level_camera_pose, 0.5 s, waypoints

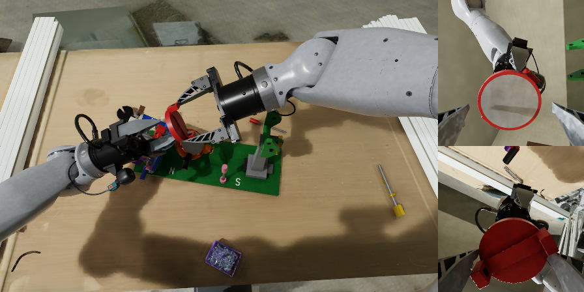R -68 424 268, -90 38 -19, 34 36 -87, 66. L -101 437 268, 90 -39 20, 35 91 21, 81. Camera 757, 0 89 46, 100 0 0
R483606317410538481534536413066 L475609317590461520535591521081

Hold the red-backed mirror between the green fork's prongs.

R483606317410538481534536413024 L477608317590461520535591522082
